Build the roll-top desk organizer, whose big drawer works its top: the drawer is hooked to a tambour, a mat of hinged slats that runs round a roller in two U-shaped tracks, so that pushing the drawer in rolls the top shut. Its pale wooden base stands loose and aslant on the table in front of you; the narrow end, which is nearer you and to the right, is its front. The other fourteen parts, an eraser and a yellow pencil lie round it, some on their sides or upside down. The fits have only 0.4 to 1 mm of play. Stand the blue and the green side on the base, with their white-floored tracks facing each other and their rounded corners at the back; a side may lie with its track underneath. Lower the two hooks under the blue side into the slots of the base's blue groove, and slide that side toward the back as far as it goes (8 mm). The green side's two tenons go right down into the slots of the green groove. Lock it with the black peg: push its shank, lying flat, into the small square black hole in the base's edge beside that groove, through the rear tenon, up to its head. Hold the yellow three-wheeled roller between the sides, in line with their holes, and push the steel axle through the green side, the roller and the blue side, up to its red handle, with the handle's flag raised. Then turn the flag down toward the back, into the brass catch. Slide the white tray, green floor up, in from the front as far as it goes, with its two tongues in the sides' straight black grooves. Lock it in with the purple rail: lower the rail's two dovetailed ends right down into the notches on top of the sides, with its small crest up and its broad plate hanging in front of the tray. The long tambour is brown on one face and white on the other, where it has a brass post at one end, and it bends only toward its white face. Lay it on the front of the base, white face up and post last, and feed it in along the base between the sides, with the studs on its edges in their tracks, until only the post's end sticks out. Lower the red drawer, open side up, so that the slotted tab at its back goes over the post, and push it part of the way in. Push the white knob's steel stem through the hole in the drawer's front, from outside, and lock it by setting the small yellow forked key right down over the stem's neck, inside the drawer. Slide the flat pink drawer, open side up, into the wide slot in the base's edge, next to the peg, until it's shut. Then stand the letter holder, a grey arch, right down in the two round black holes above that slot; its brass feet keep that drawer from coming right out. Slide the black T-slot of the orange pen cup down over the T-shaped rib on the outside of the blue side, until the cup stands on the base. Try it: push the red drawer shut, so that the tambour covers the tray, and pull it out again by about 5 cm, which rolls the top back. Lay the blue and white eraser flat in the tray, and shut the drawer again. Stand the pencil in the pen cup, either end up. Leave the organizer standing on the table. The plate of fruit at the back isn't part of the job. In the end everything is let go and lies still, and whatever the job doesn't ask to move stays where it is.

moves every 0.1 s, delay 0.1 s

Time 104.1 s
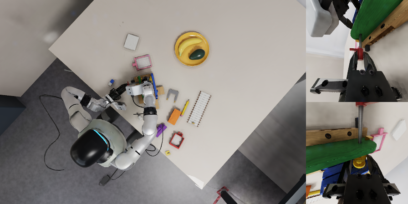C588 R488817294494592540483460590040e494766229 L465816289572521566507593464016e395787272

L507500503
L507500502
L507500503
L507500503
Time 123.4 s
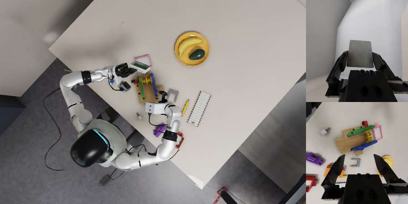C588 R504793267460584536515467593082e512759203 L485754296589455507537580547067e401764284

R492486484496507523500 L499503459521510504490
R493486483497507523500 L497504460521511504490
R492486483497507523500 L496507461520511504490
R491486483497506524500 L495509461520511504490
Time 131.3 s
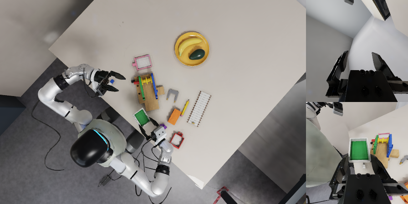C588 R490788239436526572576533556060e503756165 L467740277595485472532557576066e386744269

R519536490496512488490 L501470529486486501495
R516530492496510491490 L500475524488489500500
R515530498496511490490 L500478524487488501500
R516534503495513489490 L502480526485486501500
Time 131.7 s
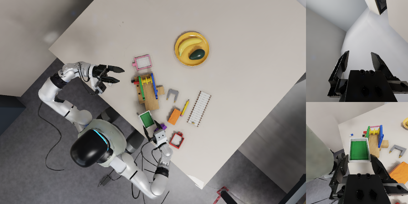C588 R496797236449536578586524545060e502756163 L468733285598485488519567572061e387744270

R515538512494515488490 L503480528482486502500
R513536519494515487490 L502484527481486502500
R507527515494510491490 L500488519486490501500
R501521517495507493490e503521507 L500493519486490502500
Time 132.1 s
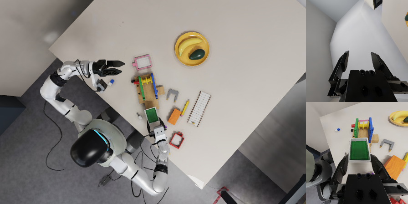C588 R501808242470546584595511528060e504763165 L470728294599491507503581559061e388745272

R499519522495507494490e504524511 L502496521484489503500
R497513523497505496490 L503500522481488504500
R498509516497502497490 L503503521480487505500
R498506506 L503509518479488506500
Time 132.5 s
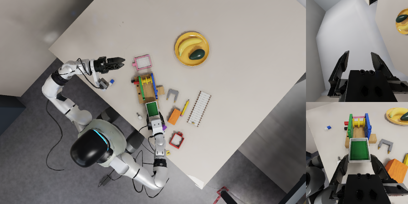C588 R501812250477550584597506522060e505769169 L472729301598501521490590542061e390746274

R498505501 L504513514479489506500
R499505497 L504518511478490506500
R498504498 L504521509478491507500
R498504498 L504525505478492508500
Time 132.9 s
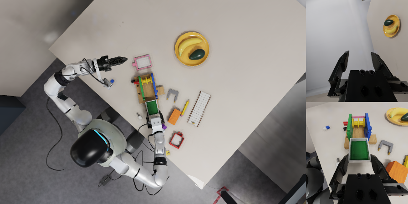C588 R501812251478550584597506522060e505770170 L474735305594516531478596518061e391747276

R498504498 L504529503478493508500
R498503498 L504533499478494509500
R498502499 L505535497477495509500
L505537493477495510500
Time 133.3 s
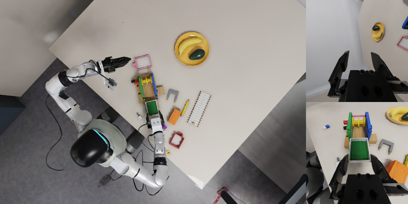C588 R501813251478551583597506522060e505771170 L476744305590532531468595496061e393748277

L505538491477496510500
L504539487478497510500
L504540485478497510500
L502528490484498507500
